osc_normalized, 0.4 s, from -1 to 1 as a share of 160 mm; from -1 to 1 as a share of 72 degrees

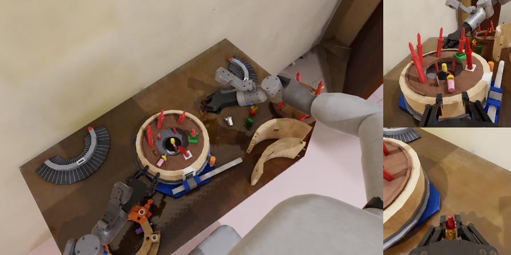R 523 -341 71, 64 58 -50, 67 -74 0, 15. L 418 -39 120, 31 -94 -15, -95 -30 -5, 34. Camera 130 48 901, 37 -31 -88, -65 -76 0

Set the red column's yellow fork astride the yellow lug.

[-0.006, 0.001, -0.040, 0.000, 0.000, 0.000, 1.00, 0.000, 0.000, 0.000, 0.000, 0.000, 0.000, 0.06]
